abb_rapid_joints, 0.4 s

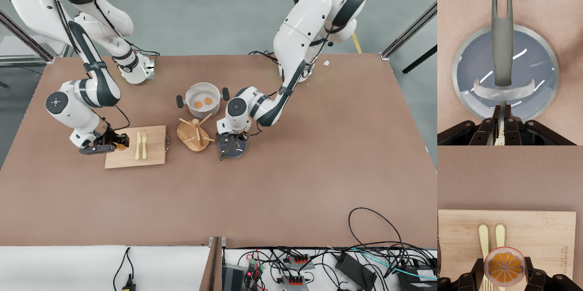R joints 3 9 3 -130 1 142 -1, 541 -460 155, 3 2 -100, 13 -99 -1, 55. L joints -40 35 -3 -104 4 132 -10, 458 112 57, -8 7 -99, -57 -82 -1, 9. Camera 828 27 939, -34 -2 -94, 0 100 -2
T_ROB_R: MoveAbsJ [3.2,8.9,3.1,-129.7,1.2,141.6,-1.5], vmax, fine, tool0;
T_ROB_R: g_MoveTo 55.3;
T_ROB_L: MoveAbsJ [-39.8,34.9,-3.2,-103.8,4.0,132.1,-10.4], vmax, fine, tool0;
T_ROB_L: g_MoveTo 8.6;

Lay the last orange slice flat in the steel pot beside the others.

T_ROB_R: MoveAbsJ [11.0,-4.8,10.5,-143.9,1.4,143.4,9.9], vmax, fine, tool0;
T_ROB_R: g_MoveTo 14.5;
T_ROB_L: g_MoveTo 0.0;
